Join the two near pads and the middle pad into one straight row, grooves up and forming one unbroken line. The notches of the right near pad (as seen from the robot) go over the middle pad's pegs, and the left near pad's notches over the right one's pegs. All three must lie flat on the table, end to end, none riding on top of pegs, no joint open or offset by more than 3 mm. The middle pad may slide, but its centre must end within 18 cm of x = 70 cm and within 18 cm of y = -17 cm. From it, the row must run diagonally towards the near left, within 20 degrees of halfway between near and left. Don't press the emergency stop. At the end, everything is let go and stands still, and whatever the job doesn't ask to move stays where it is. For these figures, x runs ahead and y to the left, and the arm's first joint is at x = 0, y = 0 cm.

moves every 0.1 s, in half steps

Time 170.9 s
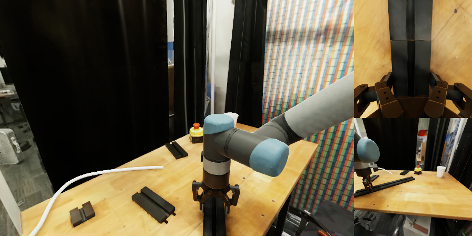C520 R524617352500600500598500482060

R500500500500500500525
R500500500500500500516
hold
hold
hold
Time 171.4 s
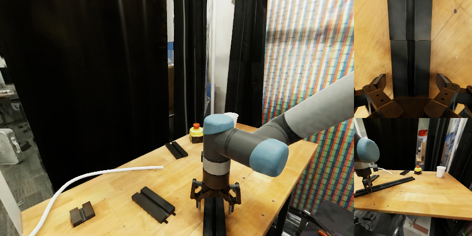C520 R524618352500600500598500482085

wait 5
R499488501
R499476501
R500466500
R500464500
R500464500
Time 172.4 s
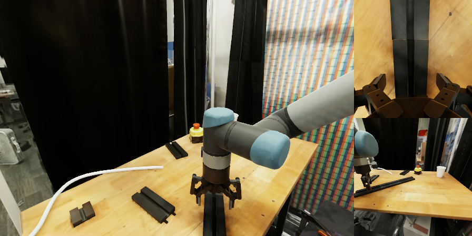C520 R524613352500600500598500482085

R499476501
R500488500
hold
hold
R499484514
R498446548
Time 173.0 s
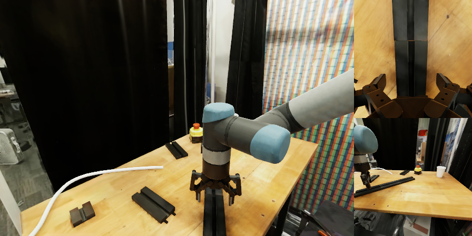C520 R523609354500600500598500482085

R500398589
R510358615
R523342614
R532354595
R527396562
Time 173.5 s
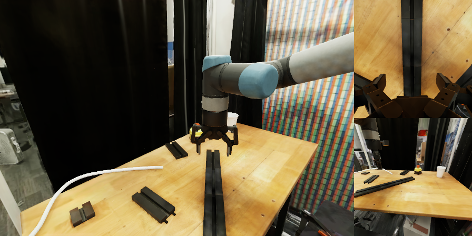C520 R527579376500600500598500482085

R514450528
R504486507
hold
hold
hold
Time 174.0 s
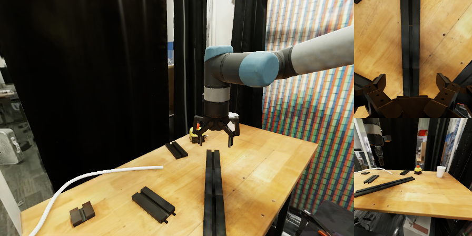C520 R528575378500600500598500482085

hold
hold
hold
hold
hold
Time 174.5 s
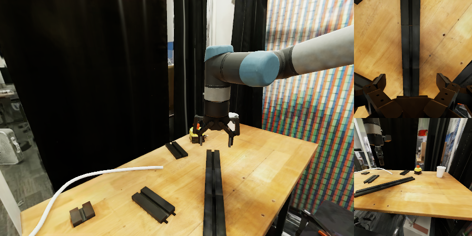C520 R528575378500600500598500482085

hold
hold
hold
hold
hold
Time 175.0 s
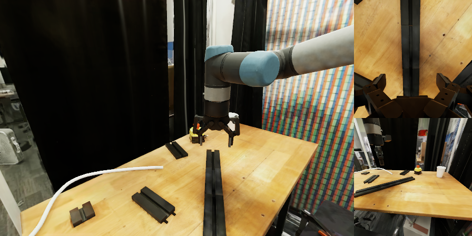C520 R528575378500600500598500482085

done
